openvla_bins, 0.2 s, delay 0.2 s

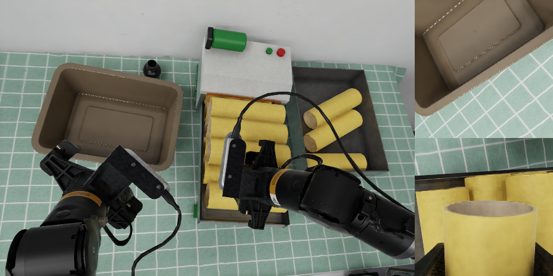R 63 77 552, -37 3 93, 15 -99 8, 54. L -175 58 483, -17 -23 96, 67 69 28, 99. Camera 733, 17 -32 -93

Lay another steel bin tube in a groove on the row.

125 129 132 128 130 125 107 128 128 128 128 128 128 255
